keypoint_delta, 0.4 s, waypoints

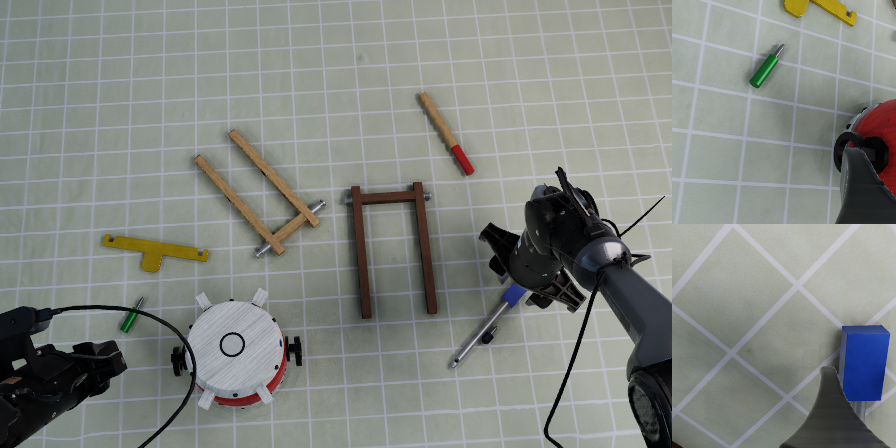R 237 1037 330, 0 100 -2, 74 -1 -67, 36. L -260 911 210, 28 80 53, 90 -41 15, 24. Camera 1074, 0 93 37, 100 0 0

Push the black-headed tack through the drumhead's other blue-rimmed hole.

R500524499496500505503501499 L500500500504498501496502500
